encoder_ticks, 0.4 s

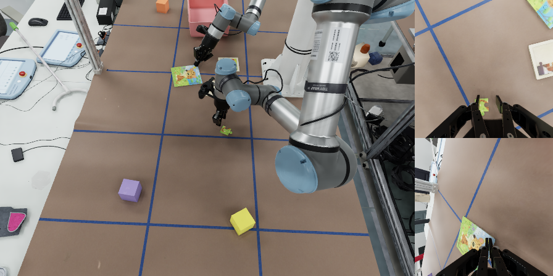R joints 22 -59 83 -47 80 134, 474 -61 20, 49 31 -82, -69 -43 -58, 5. L joints -30 -97 -109 -106 -110 -43, 342 328 38, 0 0 -100, -44 -90 0, 46. Camera 397 1098 1017, 0 -57 -82, -100 -3 2
2296,1380,2996,1517,2958,3569,5,1711,942,806,839,798,1562,46

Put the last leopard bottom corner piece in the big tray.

2296,1379,2997,1513,2960,3569,5,1736,991,824,766,815,1501,46
